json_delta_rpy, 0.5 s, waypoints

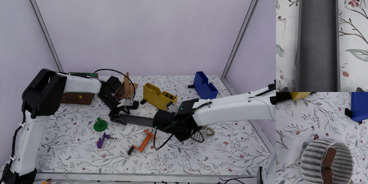R 250 -199 105, 63 -37 -68, 24 -75 62, 31. L 361 83 20, -10 -55 -83, -99 17 1, 73. Camera -166 -6 654, 76 3 -65, 3 -100 -2

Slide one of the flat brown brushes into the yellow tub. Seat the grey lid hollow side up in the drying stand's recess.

{"right": {"position": {"x": 13.1, "y": -10.9, "z": -9.2}, "rotation": {"roll": -0.1, "pitch": -0.3, "yaw": -0.7}}, "left": {"position": {"x": 2.3, "y": -8.6, "z": -3.4}, "rotation": {"roll": -1.2, "pitch": -0.4, "yaw": -0.4}}}
